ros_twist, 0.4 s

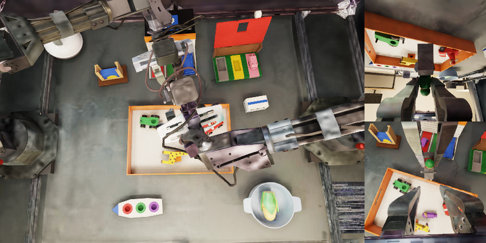R 59 -11 145, 63 23 -74, 33 -94 -2, 37. L 116 6 139, -71 -22 -67, 31 -95 -2, 17. Camera -108 -17 725, 22 1 -98, -4 -100 -2

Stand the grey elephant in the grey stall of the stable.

right_twist: {linear: {x: 0.007, y: 0.006, z: -0.007}, angular: {x: 0.00, y: 0.00, z: 0.00}}
right_gripper: {position: 0.036}
left_twist: {linear: {x: -0.001, y: 0.002, z: 0.000}, angular: {x: 0.00, y: 0.00, z: 0.00}}
left_gripper: {position: 0.003}
